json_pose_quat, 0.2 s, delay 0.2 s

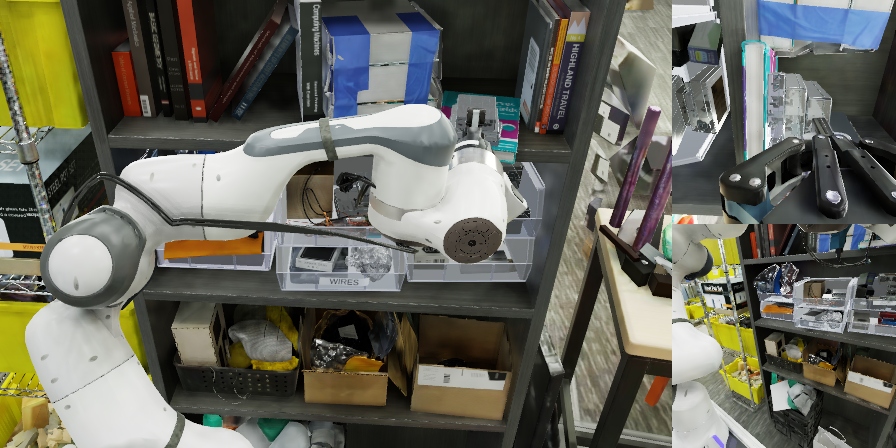R 556 -358 845, 100 -5 -1, 1 2 100, 0. Camera -408 -273 1285, 82 12 -56, 15 -99 0
{"arm": {"position": [0.556, -0.358, 0.845], "rotation": [0.514, 0.512, 0.495, 0.478], "gripper": 0.000}}

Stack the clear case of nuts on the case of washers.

{"arm": {"position": [0.558, -0.363, 0.848], "rotation": [0.507, 0.523, 0.491, 0.478]}}
